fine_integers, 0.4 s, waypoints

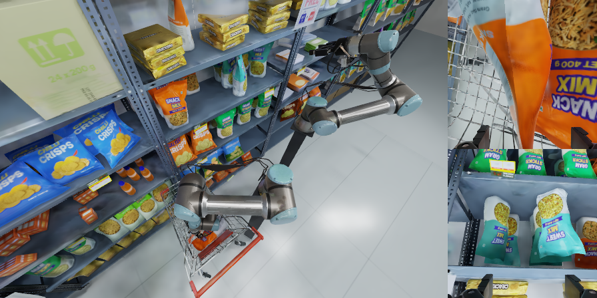R 130 -283 393, 87 -26 -42, 28 96 -1, 79. L 346 666 -610, 9 9 -99, -99 11 -8, 88. Camera 5 788 844, 32 -50 -81, -84 -54 0
12990,-28341,39275,2810,19940,-1899,7937,34626,66565,-60952,-20114,22410,65,8760

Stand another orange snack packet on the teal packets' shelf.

12991,-28346,39266,2802,19940,-1909,8023,34623,66564,-60953,-20213,22323,73,4721
